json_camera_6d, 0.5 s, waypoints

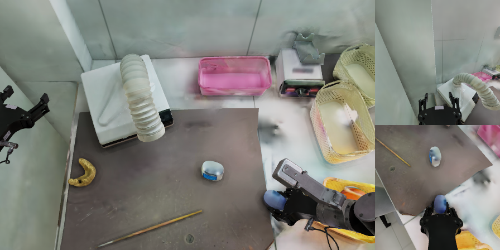R 217 185 770, -45 10 89, 56 -75 36, 37. L -324 -56 647, 22 -73 65, 97 22 -8, 71. Camera 790, 0 -43 -90
{"right": {"position": [0.217, 0.185, 0.770], "rotation": [-0.700, -0.657, -0.281, 0.558, -0.748, 0.359], "gripper": 0.037}, "left": {"position": [-0.324, -0.056, 0.647], "rotation": [0.082, -0.649, -0.757, 0.972, 0.220, -0.084], "gripper": 0.071}}

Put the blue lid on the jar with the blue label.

{"right": {"position": [0.215, 0.169, 0.762], "rotation": [-0.825, -0.487, -0.287, 0.415, -0.866, 0.277], "gripper": 0.000}, "left": {"position": [-0.324, -0.056, 0.647], "rotation": [0.082, -0.649, -0.757, 0.972, 0.220, -0.084], "gripper": 0.071}}
